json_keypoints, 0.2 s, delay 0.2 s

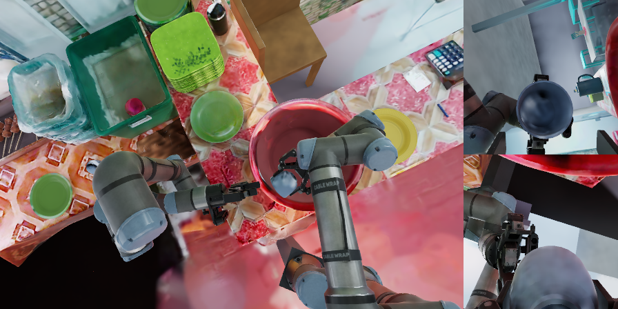R 283 -169 504, -76 52 -38, -48 -85 -22, 75. L 248 -103 486, 49 -85 16, 31 0 -95, 87. Camera 219 -114 1382, 11 14 -98, 35 -93 -10
{"right": {"points": [374.4, -231.9, 549.9, 305.8, -128.4, 514.4, 260.5, -209.6, 493.3]}, "left": {"points": [189.1, -0.2, 466.6, 264.8, -102.8, 434.8, 232.1, -102.7, 536.7]}}

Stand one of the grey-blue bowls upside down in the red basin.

{"right": {"points": [455.1, -231.2, 576.4, 399.4, -175.5, 481.8, 390.7, -228.7, 471.6]}, "left": {"points": [224.6, 61.1, 482.8, 317.4, -13.0, 426.2, 328.1, -3.0, 532.8]}}
